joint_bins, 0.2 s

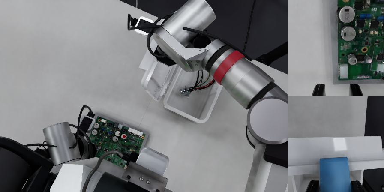R joints -108 -22 88 -62 88 -67 68, 432 60 263, 13 7 -99, 99 -4 12, 37. L joints 11 38 -38 -128 -173 -79 -139, 65 200 65, 1 0 -100, 5 -100 0, 27. Camera 146 16 1166, 14 6 -99, 41 -91 0

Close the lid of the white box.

131 112 127 108 130 135 132 64 128 128 128 128 128 128 128 78
